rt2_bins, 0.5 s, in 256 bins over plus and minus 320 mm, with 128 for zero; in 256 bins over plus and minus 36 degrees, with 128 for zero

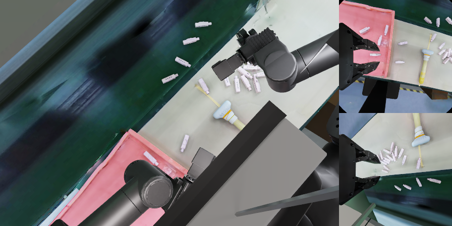R 364 -421 154, 23 -36 -90, 94 -15 31, 49. L 201 17 103, 4 -20 -98, -98 -22 0, 42. Camera 160 135 1331, 18 -19 -96, -73 -69 0

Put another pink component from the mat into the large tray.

0 128 128 128 128 128 128 136 124 83 105 99 121 125 155
